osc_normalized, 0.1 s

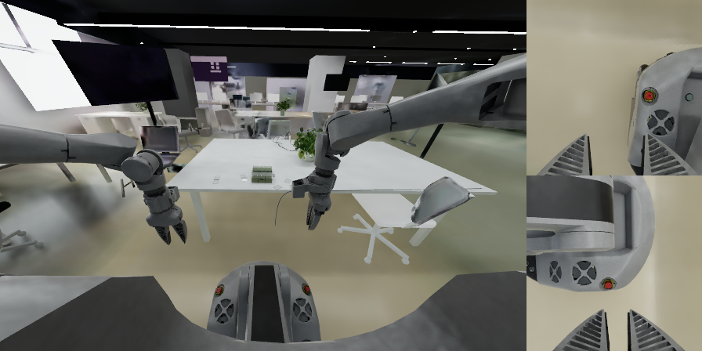R 175 -182 131, -1 0 -100, 100 -4 -1, 20. L 146 354 78, 0 1 -100, 10 -99 -1, 50. Base. Camera -240 24 601, 87 -2 -50, -2 -100 2

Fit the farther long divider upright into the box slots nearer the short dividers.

[0.000, 0.000, 0.000, 0.000, 0.000, 0.000, 0.67, 0.000, 0.000, 0.000, 0.000, 0.000, 0.000, 0.16, 0.006, 0.000, 0.001]
